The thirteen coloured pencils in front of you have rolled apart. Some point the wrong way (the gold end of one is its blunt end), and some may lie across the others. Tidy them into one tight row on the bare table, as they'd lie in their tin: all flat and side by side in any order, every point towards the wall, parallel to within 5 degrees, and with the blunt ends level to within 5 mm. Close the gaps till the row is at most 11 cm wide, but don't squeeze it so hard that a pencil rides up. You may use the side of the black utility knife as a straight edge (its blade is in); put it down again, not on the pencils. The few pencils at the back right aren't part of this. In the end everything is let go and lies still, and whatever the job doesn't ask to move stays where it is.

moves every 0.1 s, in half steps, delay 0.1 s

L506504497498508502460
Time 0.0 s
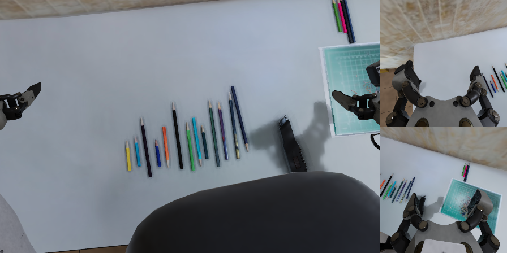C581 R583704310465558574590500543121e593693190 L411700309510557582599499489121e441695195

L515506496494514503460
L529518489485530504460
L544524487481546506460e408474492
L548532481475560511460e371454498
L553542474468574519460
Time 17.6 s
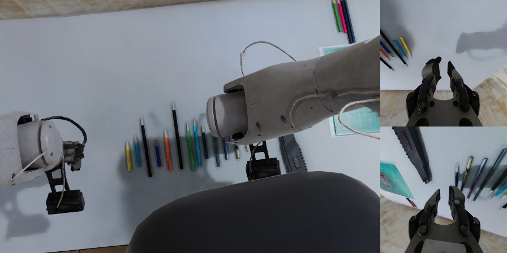C581 R537741289525597503404525485020e567615286 L432735272500600499401500488014e413598250

R475524485492496539500
R485516490495502530500
R495512489496502518500
R496506496497500508500
R502504496
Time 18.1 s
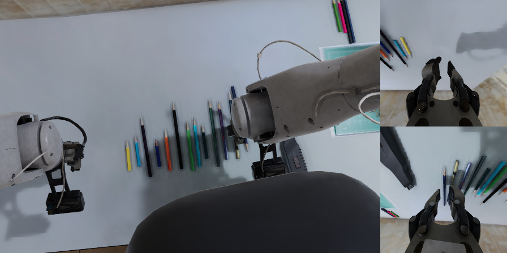C581 R532745287501600500402500478020e573615286 L432735272500600499401500488014e413598250

hold
hold
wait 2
R502514500
R504528498
R502530498
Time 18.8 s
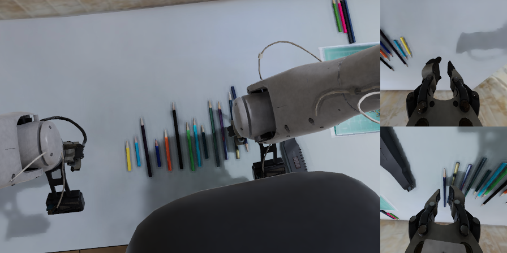C581 R532746287500600499402500479020e574616286 L432735272500600499401500488014e413598250

R502528498
R500520500
R500514498
R498508500
R500504500
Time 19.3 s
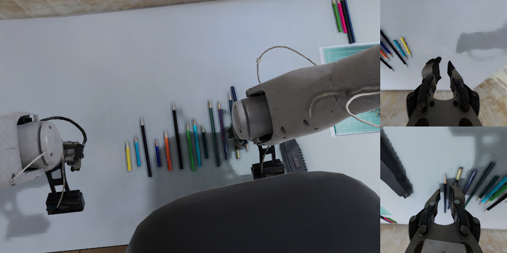C581 R533752286501600499402500479020e572620287 L432735272500600499401500488014e413598250

R500502500502500500481
R500502502502500500481
R500502498500500500491
R500500498498500500495
R500500496498500500495
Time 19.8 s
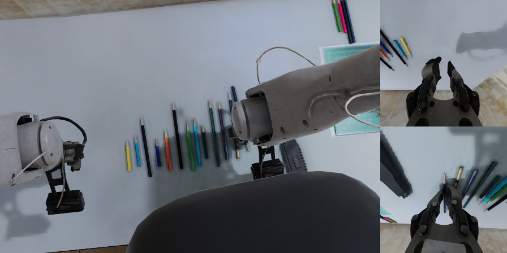C581 R533753287500600500402500479006e572621287 L432735272500600499401500488014e413598250

R500500498500500500495
hold
hold
R500500496
R500484496
R500468498
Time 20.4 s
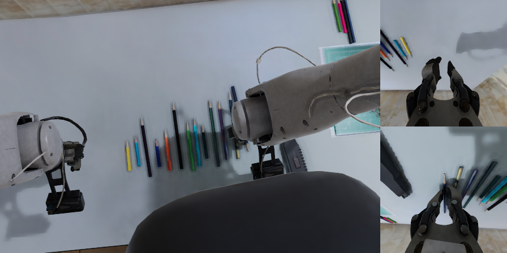C581 R533752287500600500402500479006e573620287 L432735272500600499401500488014e413598250

R500462504500510502495
R497466506500522502495
R497478510500546500495
R493486511500566502495
R493494513500584502495
